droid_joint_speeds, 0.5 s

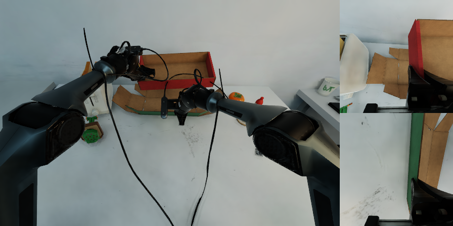R joints 32 129 -105 -16 38 -50, 505 -20 63, 55 13 -82, 83 -3 55, 2. L joints -17 125 -120 16 42 -29, 592 147 196, 74 -5 -67, 0 -100 7, 8. Camera 15 32 512, 73 -2 -68, -1 -100 2

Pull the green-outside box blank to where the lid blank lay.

[0.04, -0.23, 0.31, 0.12, 0.09, -0.01, 1.00, 0.00, 0.00, 0.00, 0.00, 0.00, 0.00, 1.00]
